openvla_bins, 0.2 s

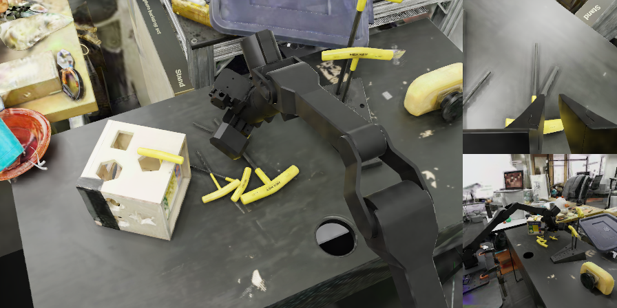R 2 -68 914, -42 16 89, 48 -80 37, 13. Camera 783, 0 -56 -83

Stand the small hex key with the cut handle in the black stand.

121 133 128 117 128 141 40
